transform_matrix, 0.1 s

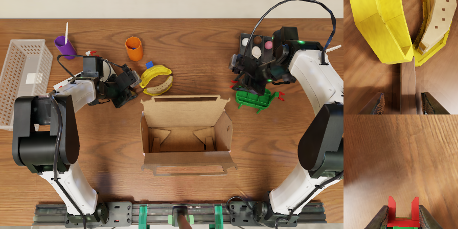R 399 -186 114, 11 53 -84, 96 -28 -5, 26. L 416 172 17, 32 -56 -77, -86 -51 1, 35. Camera 61 33 788, 33 -1 -94, 0 -100 1
right matrix: 0.260 0.960 0.109 0.399 0.802 -0.277 0.529 -0.186 0.538 -0.050 -0.842 0.114; gripper: 0.026
left matrix: 0.399 -0.861 0.316 0.416 -0.657 -0.509 -0.557 0.172 0.640 0.014 -0.768 0.017; gripper: 0.035

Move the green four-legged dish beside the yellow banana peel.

right matrix: 0.106 0.993 0.059 0.405 0.818 -0.121 0.563 -0.147 0.566 -0.011 -0.825 0.122; gripper: 0.000
left matrix: 0.398 -0.861 0.317 0.416 -0.657 -0.509 -0.557 0.172 0.640 0.014 -0.768 0.017; gripper: 0.036
